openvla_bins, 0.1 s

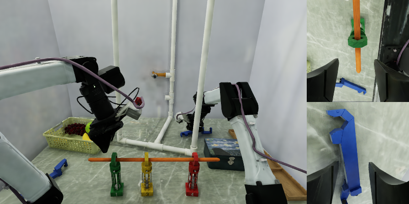R 229 161 973, -34 69 64, -18 -71 68, 46. L -144 130 540, 37 87 32, -1 35 -94, 56. Camera 520, 0 -94 -35

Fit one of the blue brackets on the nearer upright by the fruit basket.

128 129 128 128 128 128 133 128 128 128 128 128 128 162
